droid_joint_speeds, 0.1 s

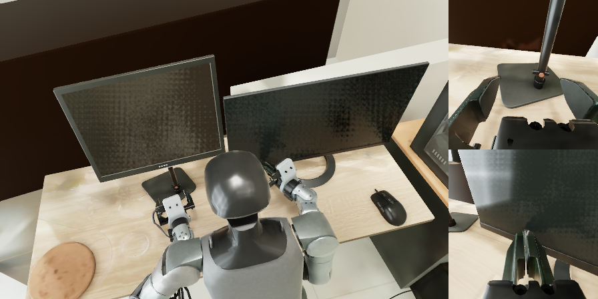R joints -7 -3 -13 -21 4 14 41, 314 -123 99, 87 48 -5, 48 -88 -1, 0. L joints 1 44 -28 -29 -34 -4 48, 282 185 64, 97 18 -17, 18 -98 1, 81. Camera -247 53 927, 62 -6 -78, -17 -98 -7

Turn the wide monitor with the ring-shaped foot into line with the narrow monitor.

[0.00, 0.00, 0.00, 0.00, 0.00, 0.00, 0.00, 1.00, -0.67, -0.22, 0.02, 0.72, -0.15, 0.08, -0.28, 0.00]
